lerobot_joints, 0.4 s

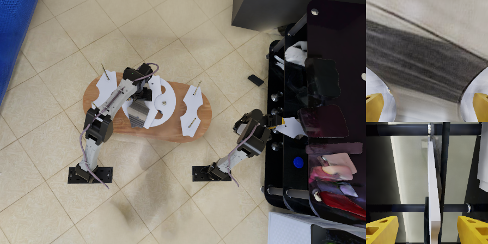R joints -33 115 38 77 65 90, 247 -647 293, -13 -99 -1, 0 1 -100, 55. L joints -31 131 120 -79 0 -30, 381 82 249, -1 0 -100, -2 -100 0, 81. Camera -14 -4 1370, 24 -12 -96, -1 -99 12
{"right_j1.pos": -32.9, "right_j2.pos": 115.4, "right_j3.pos": 37.8, "right_j4.pos": 77.3, "right_j5.pos": 64.6, "right_j6.pos": 89.6, "right_grip.pos": 59, "left_j1.pos": -30.9, "left_j2.pos": 131.1, "left_j3.pos": 119.6, "left_j4.pos": -79.0, "left_j5.pos": 0.4, "left_j6.pos": -29.8, "left_grip.pos": 86}

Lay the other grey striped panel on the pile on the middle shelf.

{"right_j1.pos": -19.6, "right_j2.pos": 106.0, "right_j3.pos": 27.0, "right_j4.pos": 76.3, "right_j5.pos": 71.1, "right_j6.pos": 89.8, "right_grip.pos": 60, "left_j1.pos": -30.9, "left_j2.pos": 131.2, "left_j3.pos": 118.9, "left_j4.pos": -78.6, "left_j5.pos": 0.6, "left_j6.pos": -29.7, "left_grip.pos": 45}
